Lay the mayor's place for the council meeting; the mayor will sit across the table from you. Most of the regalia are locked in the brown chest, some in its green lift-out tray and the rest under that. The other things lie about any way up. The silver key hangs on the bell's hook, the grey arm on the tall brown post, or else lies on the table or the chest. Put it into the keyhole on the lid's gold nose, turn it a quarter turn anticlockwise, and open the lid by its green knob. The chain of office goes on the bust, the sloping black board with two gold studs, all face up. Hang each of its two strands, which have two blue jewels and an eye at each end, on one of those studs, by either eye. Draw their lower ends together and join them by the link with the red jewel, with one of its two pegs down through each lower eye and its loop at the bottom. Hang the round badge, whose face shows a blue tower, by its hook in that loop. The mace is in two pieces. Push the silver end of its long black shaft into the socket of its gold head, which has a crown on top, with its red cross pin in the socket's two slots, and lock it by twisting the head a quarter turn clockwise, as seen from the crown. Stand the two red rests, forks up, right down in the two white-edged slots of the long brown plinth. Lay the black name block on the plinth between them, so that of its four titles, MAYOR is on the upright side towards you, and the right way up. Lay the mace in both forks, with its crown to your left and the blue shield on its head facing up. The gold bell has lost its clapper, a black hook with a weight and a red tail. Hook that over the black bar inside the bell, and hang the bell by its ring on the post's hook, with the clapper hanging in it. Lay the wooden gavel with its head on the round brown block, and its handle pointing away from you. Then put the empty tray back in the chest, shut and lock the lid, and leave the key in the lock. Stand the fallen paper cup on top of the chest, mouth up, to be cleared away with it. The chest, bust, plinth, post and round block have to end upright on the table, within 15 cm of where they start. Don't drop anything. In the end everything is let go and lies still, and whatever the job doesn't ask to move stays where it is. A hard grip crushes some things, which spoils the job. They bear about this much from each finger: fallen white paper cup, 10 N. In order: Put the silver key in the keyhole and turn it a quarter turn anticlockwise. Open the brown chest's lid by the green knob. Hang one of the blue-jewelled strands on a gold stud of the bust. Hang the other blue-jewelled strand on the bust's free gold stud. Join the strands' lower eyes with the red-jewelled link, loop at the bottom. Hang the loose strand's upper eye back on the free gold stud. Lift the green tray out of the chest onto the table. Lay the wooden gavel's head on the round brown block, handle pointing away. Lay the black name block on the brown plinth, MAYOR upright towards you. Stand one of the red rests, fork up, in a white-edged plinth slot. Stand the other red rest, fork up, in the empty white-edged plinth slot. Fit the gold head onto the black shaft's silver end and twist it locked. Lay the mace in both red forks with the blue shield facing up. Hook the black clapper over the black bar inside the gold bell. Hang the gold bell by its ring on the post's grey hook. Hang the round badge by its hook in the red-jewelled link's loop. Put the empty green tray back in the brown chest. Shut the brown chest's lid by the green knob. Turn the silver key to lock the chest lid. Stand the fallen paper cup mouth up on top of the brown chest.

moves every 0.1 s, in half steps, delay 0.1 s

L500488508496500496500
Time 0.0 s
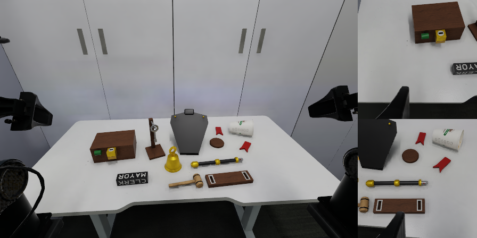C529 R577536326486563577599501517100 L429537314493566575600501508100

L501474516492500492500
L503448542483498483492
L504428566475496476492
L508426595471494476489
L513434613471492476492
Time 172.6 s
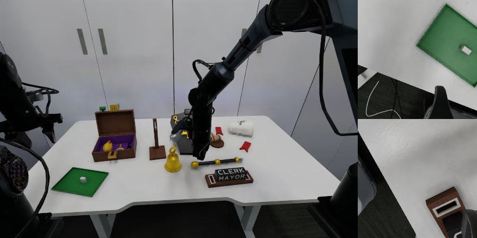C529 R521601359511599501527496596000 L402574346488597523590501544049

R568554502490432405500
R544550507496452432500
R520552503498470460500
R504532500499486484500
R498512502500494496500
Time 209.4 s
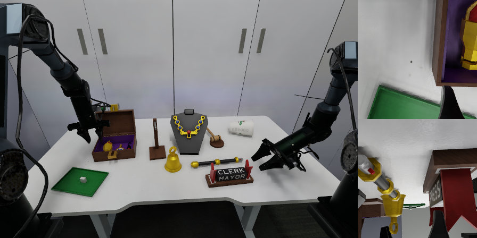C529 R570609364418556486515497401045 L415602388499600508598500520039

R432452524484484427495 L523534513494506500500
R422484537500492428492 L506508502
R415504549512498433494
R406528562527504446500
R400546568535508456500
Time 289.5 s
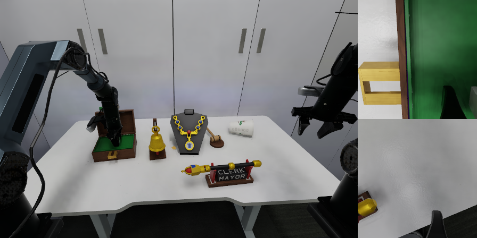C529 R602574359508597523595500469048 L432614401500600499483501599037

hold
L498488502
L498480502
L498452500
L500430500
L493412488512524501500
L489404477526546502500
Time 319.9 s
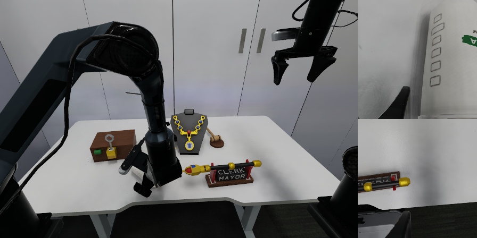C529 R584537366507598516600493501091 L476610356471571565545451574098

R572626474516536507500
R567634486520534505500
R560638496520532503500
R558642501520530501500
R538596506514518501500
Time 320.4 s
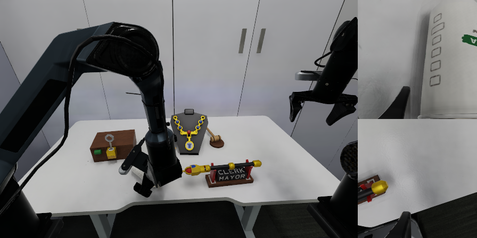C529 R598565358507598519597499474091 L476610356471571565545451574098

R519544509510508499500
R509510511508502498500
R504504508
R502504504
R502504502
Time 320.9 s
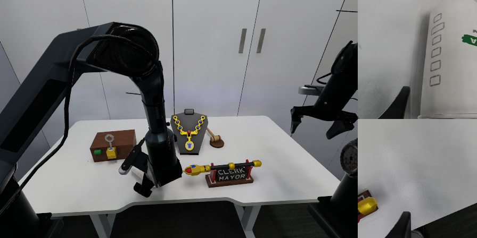C529 R602573359508597523595500469091 L476610356471571565545451574098

R502504502
hold
hold
hold
hold
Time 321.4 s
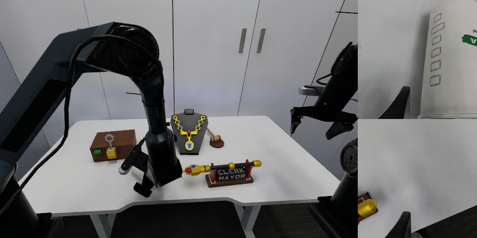C529 R602573359508597524595500469091 L476610356471571565545451574098

L493514514
L486528527500502500500
L484534533
L484532531500504500500
L488528527
L492526526
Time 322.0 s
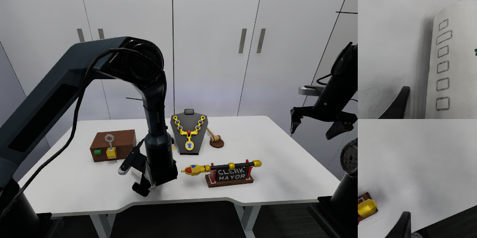C529 R602573359508597524595500469091 L473615361471570565546451574098

L495516518
L497508510
L498504504
hold
hold
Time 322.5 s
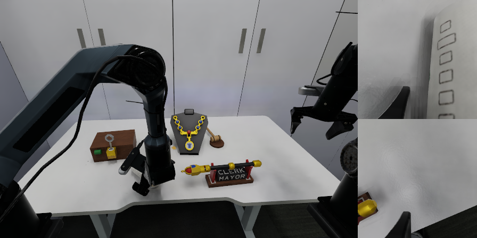C529 R602573359508597524595500469091 L472618363472570565546451573098

hold
hold
hold
hold
hold
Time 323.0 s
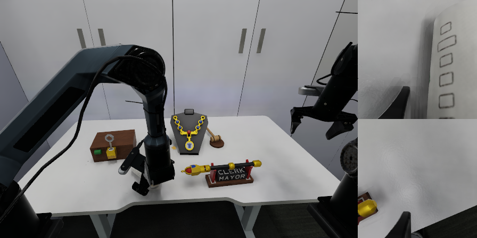C529 R602573359508597524595500469091 L472618363472570565546450573098

L500500498500500500485
L500500498500500500485
L500500498500500500493
hold
hold
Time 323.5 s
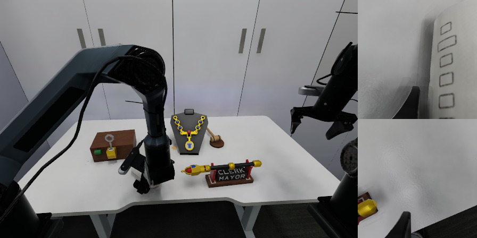C529 R602573359508597524595500469091 L472618363472570565546450573084

hold
L500500500500500500493
L500500500500500500493
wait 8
L500502498498500502506
L500502498498500502506
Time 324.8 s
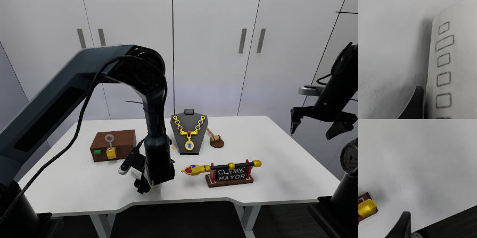C529 R602573359508597524595500469091 L472618364472570566546450573080

hold
hold
hold
hold
L500498502502500498492
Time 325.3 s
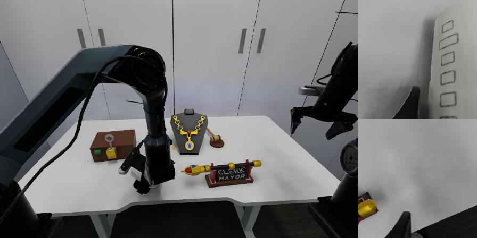C529 R602573359508597524595500469091 L472618363472571565547451574084

L500498502502500498492
hold
hold
hold
hold
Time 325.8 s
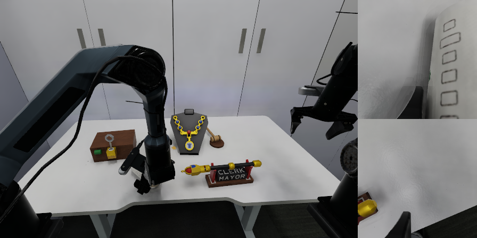C529 R602573359508597524595500469091 L472618363472571565546451574080

hold
hold
hold
hold
L500498502500500502504
hold
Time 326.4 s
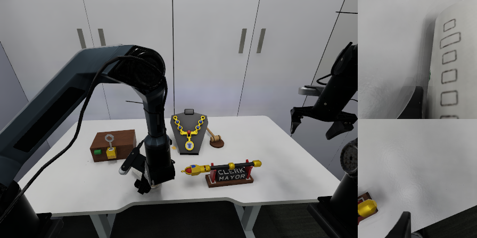C529 R602573359508597524595500469091 L472618363472571565546450574080

hold
hold
hold
hold
L498500500500498500494
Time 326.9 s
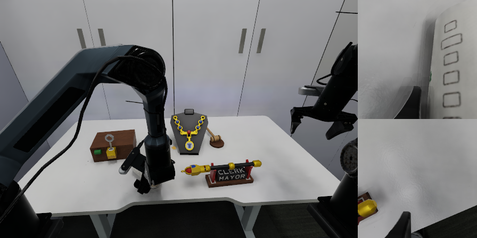C529 R602573359508597524595500469091 L472618363472571565547451573082

L500500500500498500494
hold
hold
hold
hold
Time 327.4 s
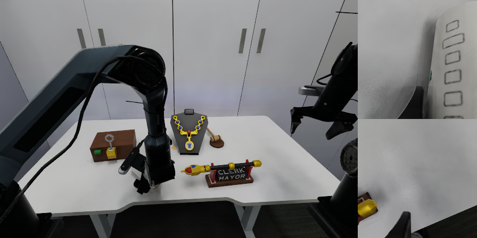C529 R602573359508597524595500469091 L472618363471570565546451574079

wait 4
L500492498
L500482498
L500458498
L502436498
L493406512498490474500
L485388523495478450500
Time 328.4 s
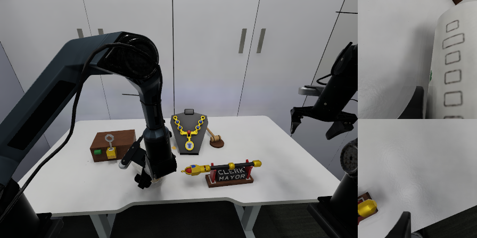C529 R602573359508597524595500469091 L473613364471570566546450573079

L478376541494466428500
L477374553495462416500
L474386565495462412500
L473398575495464412500
L463426580493466419500
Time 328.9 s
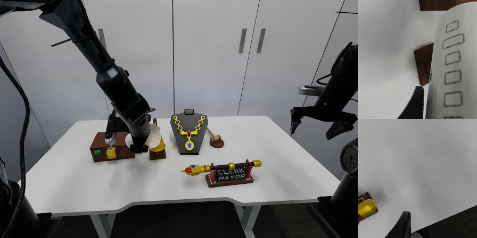C529 R602573359508597524595500469091 L467586375495581559494441581079

L459444588491468423500
L445460589488470427500
L435470588488472431500
L417486579486476433500
L402504570484476435500
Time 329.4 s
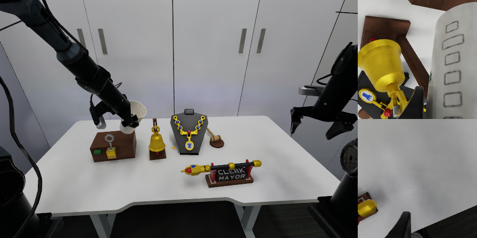C529 R602573359508597524595500469091 L453577395521580556446462575079

L389510549482478435500
L380506535484478435500
L415520515489486451500
L454536503494494470500
L492546498497502484500
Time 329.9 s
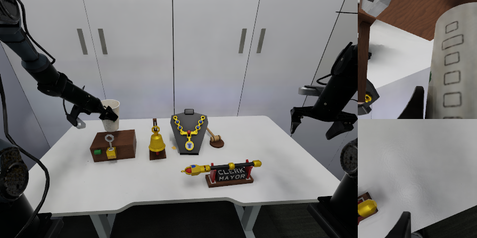C529 R602573359508597524595500469091 L429581404541573555423495564079

L508548498501504490500
L508528500502502494500
L508508502
L508498500
L506498498
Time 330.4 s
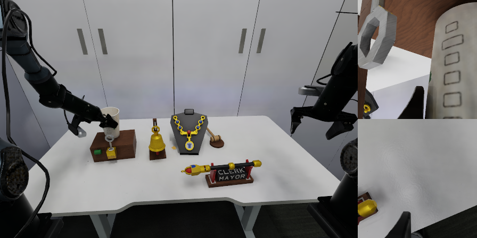C529 R602573359508597524595500469091 L428588404544572554424498565079

L506498496
L506498496
L506498496
L506498496
L504500496
L504500498
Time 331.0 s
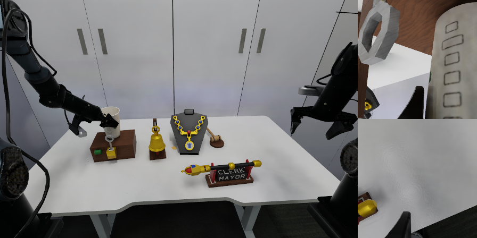C529 R602573359508597524595500469091 L429588404545571554424499565079

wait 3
L502510498498500500500
L502520496494500500500
L502518496
L500510500
L500502502500500502520
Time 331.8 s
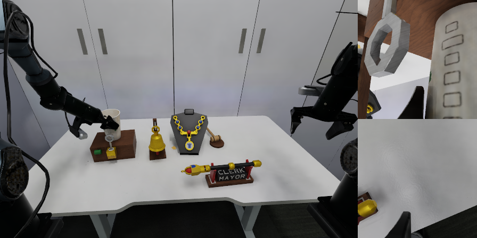C529 R602573359508597524595500469091 L430590403546572553424502564079

L500500502500502502520
L500502502500502502510
hold
hold
hold
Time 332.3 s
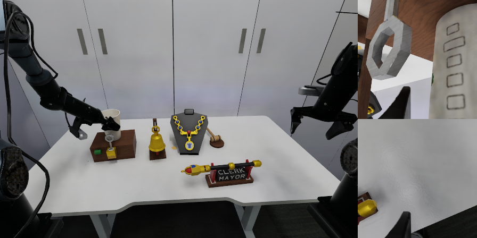C529 R602573359508597524595500469091 L430590403546572552424502565098

L494492498
L489486491
L475468478
L466446466
L450458433503516524500
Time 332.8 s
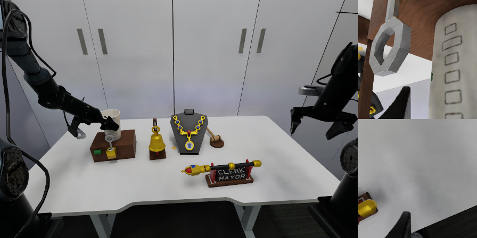C529 R602573359508597524595500469091 L429589402546573551424502565098

L440480406505534550500
L452488401510556565500
L461484410514570571500
L481476415514584565500
L495474412508592559500
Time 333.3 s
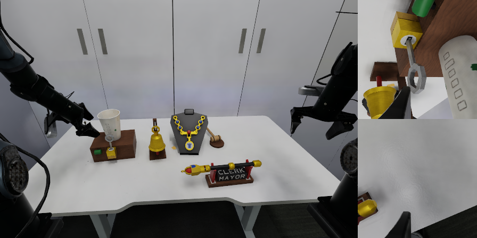C529 R602573359508597524595500469091 L420583385535583543453477585098

L498482438504564538500
L500492464501534518500
L501496484502512506500
L502496492
L500494494
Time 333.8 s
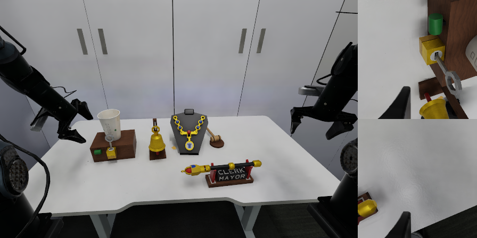C529 R602573359508597524595500469091 L419581376531589534489468594098

L500494496
L500496498
hold
hold
hold
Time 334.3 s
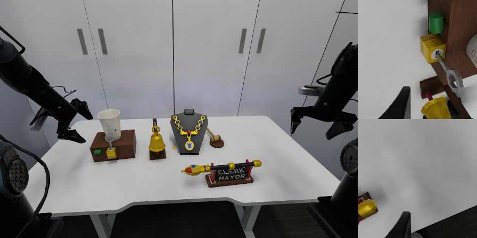C529 R602573359508597524595500469091 L419580375531589534490468594098

hold
hold
hold
hold
hold
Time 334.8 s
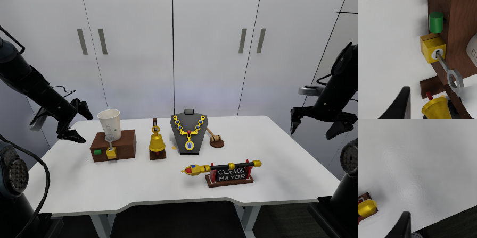C529 R602573359508597524595500469091 L419580375531589534490468594098

hold
hold
hold
hold
hold
